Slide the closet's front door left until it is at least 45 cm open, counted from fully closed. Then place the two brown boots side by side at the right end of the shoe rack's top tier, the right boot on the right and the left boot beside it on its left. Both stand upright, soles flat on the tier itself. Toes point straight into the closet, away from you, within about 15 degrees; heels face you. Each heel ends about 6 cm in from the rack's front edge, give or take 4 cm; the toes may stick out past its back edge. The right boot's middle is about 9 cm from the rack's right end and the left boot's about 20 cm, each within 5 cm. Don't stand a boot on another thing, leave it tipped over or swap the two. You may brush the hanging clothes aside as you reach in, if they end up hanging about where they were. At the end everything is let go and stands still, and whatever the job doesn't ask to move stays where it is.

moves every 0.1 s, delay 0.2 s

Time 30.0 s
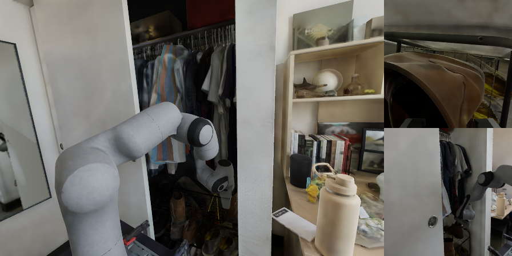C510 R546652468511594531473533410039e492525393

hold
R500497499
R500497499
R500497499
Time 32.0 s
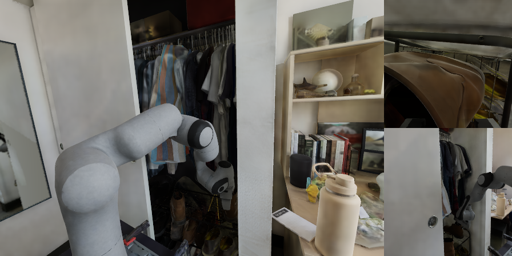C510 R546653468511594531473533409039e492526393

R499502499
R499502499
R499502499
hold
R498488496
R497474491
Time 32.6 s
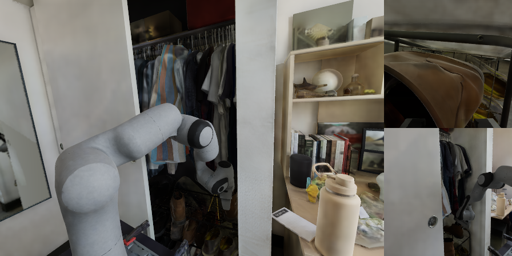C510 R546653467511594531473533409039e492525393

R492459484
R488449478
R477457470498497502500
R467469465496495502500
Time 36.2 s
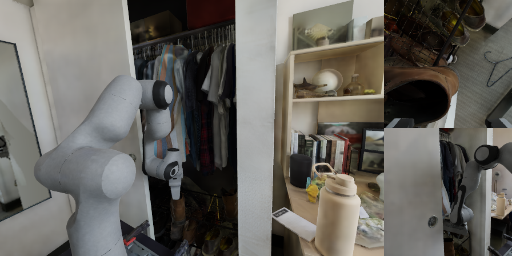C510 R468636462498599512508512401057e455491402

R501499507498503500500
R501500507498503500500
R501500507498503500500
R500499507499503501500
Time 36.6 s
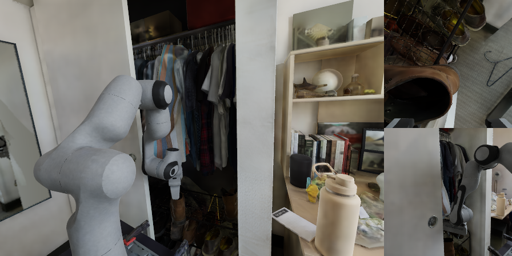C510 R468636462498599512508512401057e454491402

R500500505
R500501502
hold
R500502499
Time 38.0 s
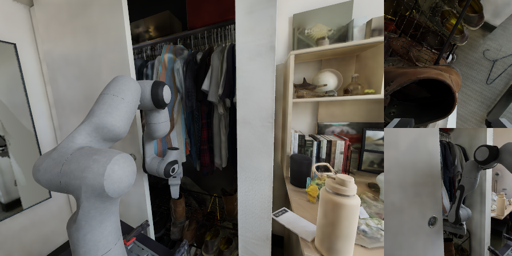C510 R468636464497599510505510401057e453492402

hold
R504508502500497500500
R508516502500495500500
R508516503500495500500
R507515504501495499500
R505511505501495499500
R502508505501495499500
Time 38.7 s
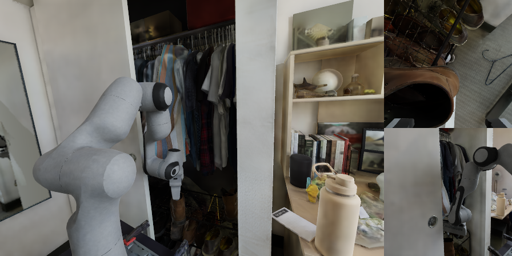C510 R469638463497600509506509401057e454493403

R502506505501496499500
R502505505502496499500
R502508504502496499500
R502511504502496499500
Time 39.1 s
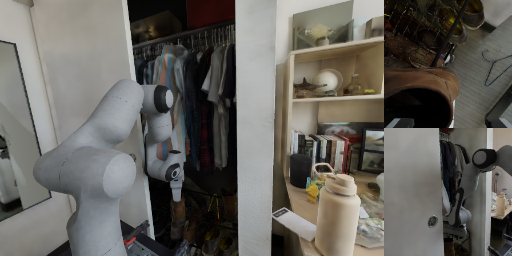C510 R470641463497600509507509401057e455496405

R501519502501496500500
R501524502501496500500
R501525503502496500500
R501524504502496500500
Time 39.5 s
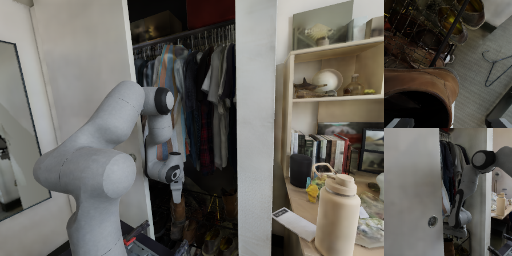C510 R470643463497600508507509401057e455498406

R501521504502497500500
R501517505502497500500
R501513506502497500500
R500511506502496500500
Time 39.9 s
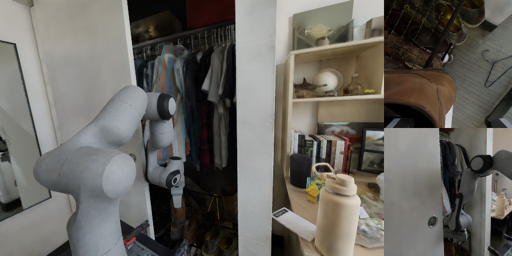C510 R470650462497600508507508401057e456503408

R500509506502496500500
R500509506502496500500
R500509506502496500500
R500507505503497500500
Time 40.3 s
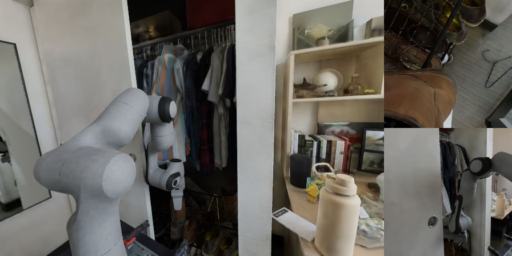C510 R470653462497600508507508401057e457506409

R500505505503497500500
R500503505502497500500
R500501505502496500500
R500501505502496500500
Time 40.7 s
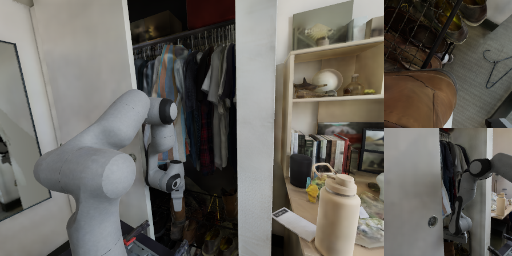C510 R470655462497600508507509401057e457507410

R500501504502497500500
R500501502
hold
R500501500500500500460
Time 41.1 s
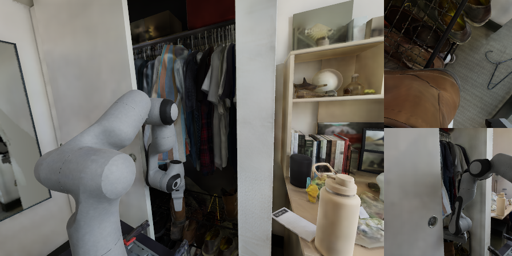C510 R470655463497599510510510401057e458508410

R500500500500500500460
R500500500500500500460
R500499500500500500480
R501499499500500500489
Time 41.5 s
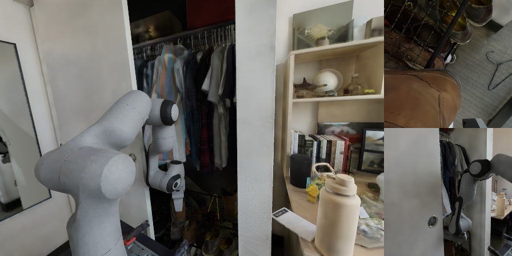C510 R470655463497599510510511401016e458508410

R501499499500500500489
R501499499500500500489
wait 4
R501489500501501500490
R501480500502501500490
R506471501504503500490
R510463503505504500490
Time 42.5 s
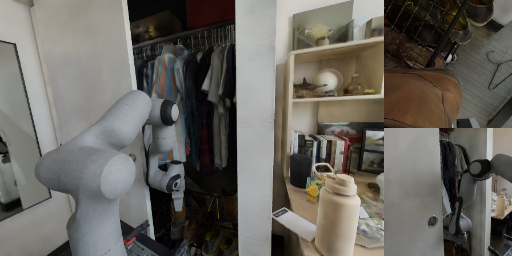C510 R470655463496599510510511401011e459508409

R523464508505506500490
R534469511504508500490
R536475512503508499490
R539481514502509500490
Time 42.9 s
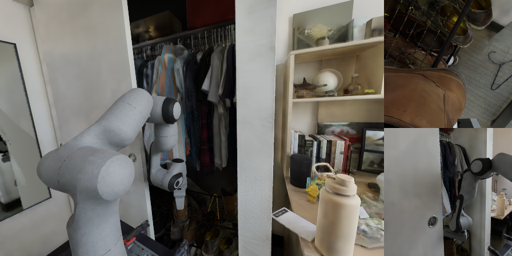C510 R476651464497599514506514401012e463506407

R540484517501509500490
R539486519500509500490
R541487521500510500490
R543490523501511500490
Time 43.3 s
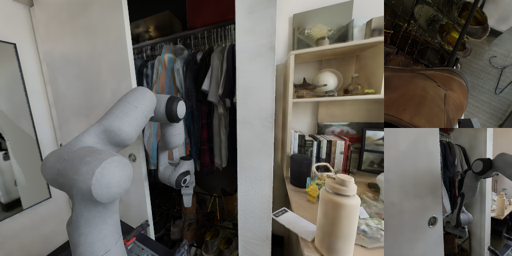C510 R489648465499599515498515401013e467505405

R540492523501511500490
R540493524501511500490
R537494523501511500490
R533493523501510501490
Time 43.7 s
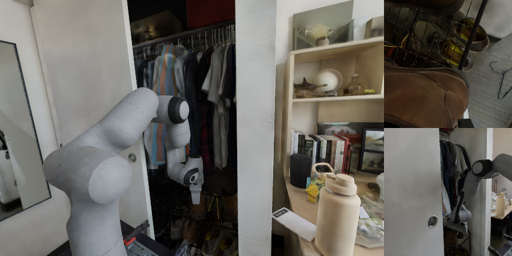C510 R502647468500599515490515402013e471507404

R528493522501509501490
R522492521501508501490
R518492520501507500490
R513491519501506500490
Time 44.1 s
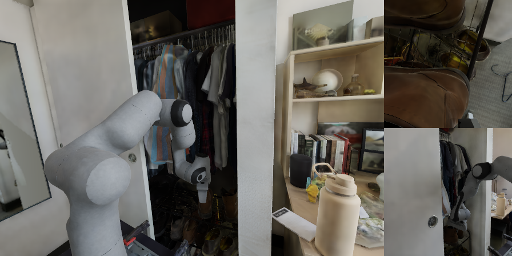C510 R512648470501599514484514402013e473510404

R510491518501506500490
R509491518501506500490
R509490517501506500490
R509490516501506500490
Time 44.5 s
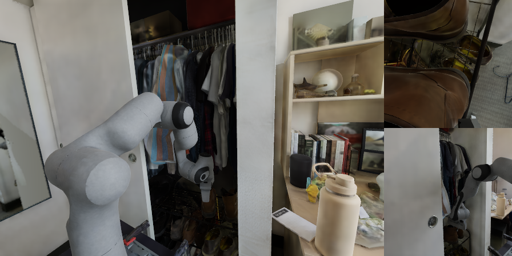C510 R515648471501599514481514403013e474512404

R508490516501505500490
R506490515501505500490
R504489514501504500490
R502489514501504501490
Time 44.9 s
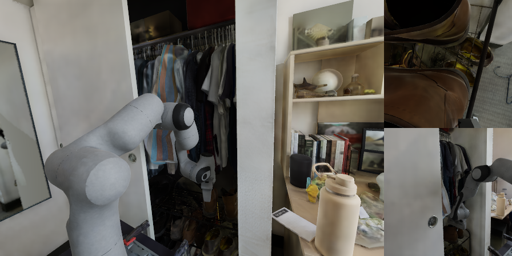C510 R518649472502599514480514403013e475513404

R501489513501504501490
R501489513501504501490
R501489513501504500490
R500490512501503500490
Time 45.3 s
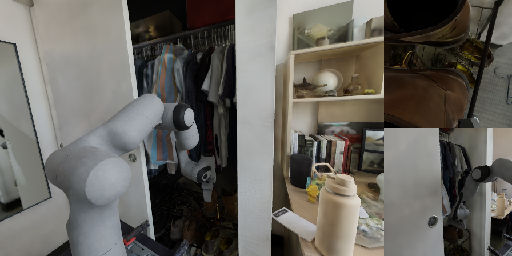C510 R518648473501599514478514403013e475514404

R499491510
R498494506
R498496502
R499497499
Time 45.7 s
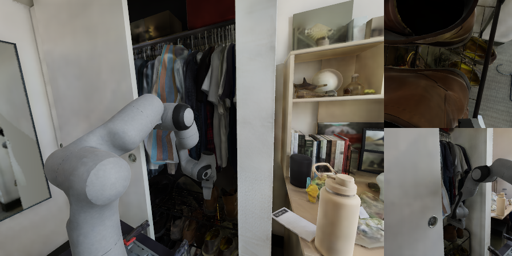C510 R519647476501599515476515404013e474514404

R500498498
R501498497
R501498497
R500498498
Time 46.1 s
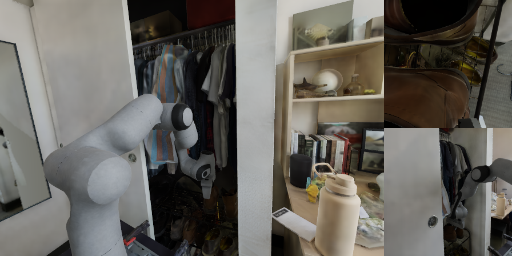C510 R518647476502599515476515404013e473514405

R499498499
R498498499
R498498499
R503502501501505500490
R506507504502510500490
R507507504502509500490
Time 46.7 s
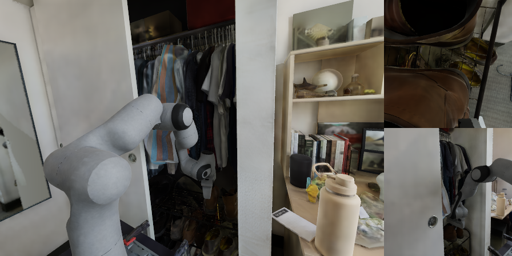C510 R519646476502599515475515404013e473514405

R509511506502509499490
R510514507502508498490
R510517509502508498490
R509517509502506497490
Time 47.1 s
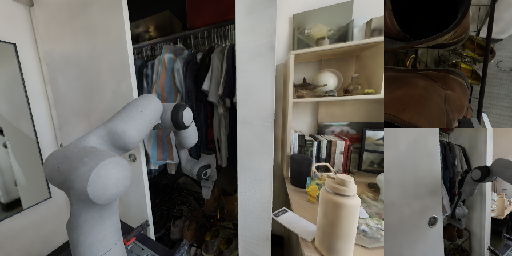C510 R520646476502599516467515407013e473514405

R507519508501504497490
R505521506501503498490
R504523505
R504524504
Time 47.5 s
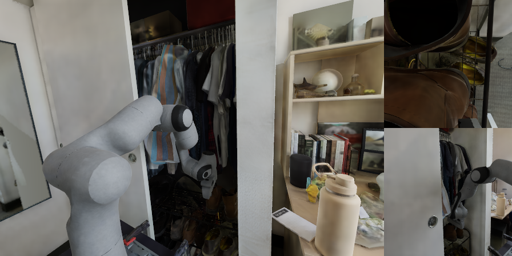C510 R521648477503599516462516409013e473516406

R505521504
R505518504
R505517503501501498525
R504516503501501498525
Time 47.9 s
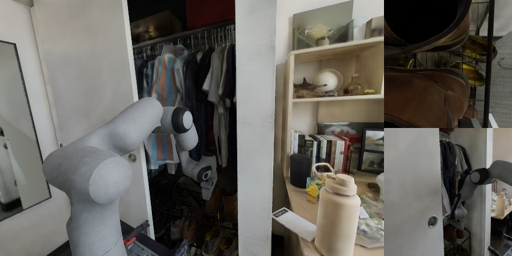C510 R521649477503599516461516409013e473518406

R504516502501500498524
R502518500
R501517499
R500515499
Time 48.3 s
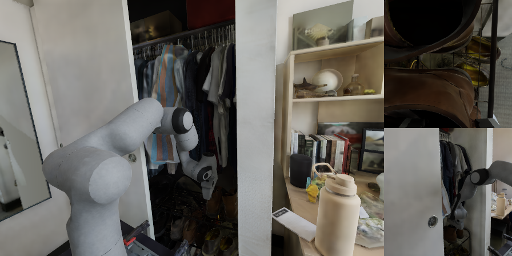C510 R522650478504598517461517410040e473519406

R499509499
R499503499
R499498499
R499496499
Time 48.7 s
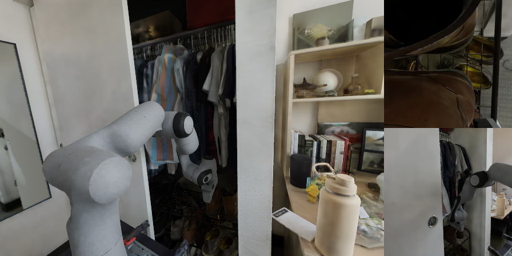C510 R522655478505598517461518410038e474522407

R499496498
R499496498
R499496498
R499496498
R499496498
R499496498
R499496498
R499496498
R499497498
R498497499
R498499499
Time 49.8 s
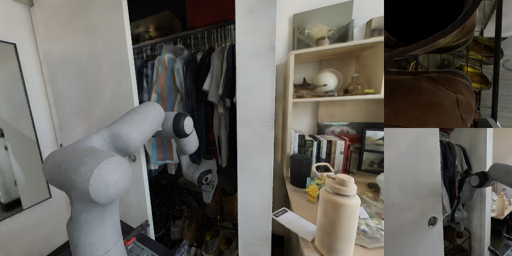C510 R523654478506598517461518410038e473522407

R498500499
R499502498
R499502498
R499503498
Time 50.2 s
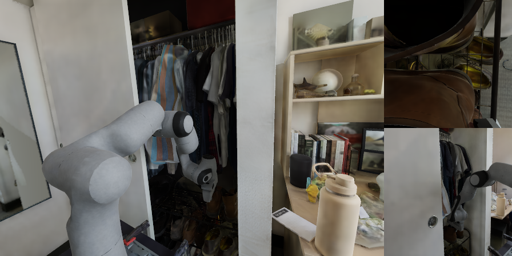C510 R522653478505598517461518410038e473522407

R499503499
R500502499
hold
R500487498
R499473496
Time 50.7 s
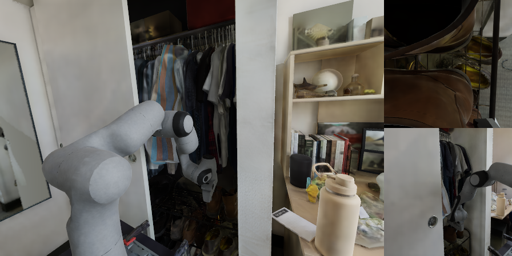C510 R522653478505598517461517409038e473521407

R495460488
R492450480501500499500
R485460467501501499540
R481472458502501498540
R479483454504501498527
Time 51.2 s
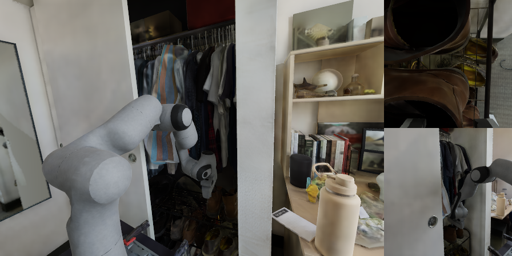C510 R521643475505598517461517410051e472512405

R478489453505501497506
R478490453505500498500
R480489455505500498500
R481487457506500498500
